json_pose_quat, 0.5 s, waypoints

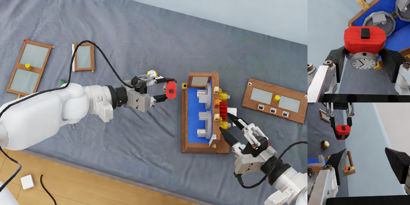R 443 -30 306, 55 81 -18, 47 -12 88, 55. L 536 138 201, 52 -79 -32, -70 -17 -70, 47. Camera 85 59 1417, 31 9 -95, 27 -96 0
{"right": {"position": [0.443, -0.030, 0.306], "rotation": [0.040, 0.389, 0.664, 0.637], "gripper": 0.055}, "left": {"position": [0.536, 0.138, 0.201], "rotation": [0.047, 0.501, -0.642, 0.579], "gripper": 0.047}}

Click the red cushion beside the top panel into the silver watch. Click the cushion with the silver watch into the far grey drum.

{"right": {"position": [0.425, -0.149, 0.322], "rotation": [0.070, 0.528, 0.667, 0.522]}, "left": {"position": [0.548, 0.093, 0.136], "rotation": [0.125, 0.574, -0.615, 0.525], "gripper": 0.036}}
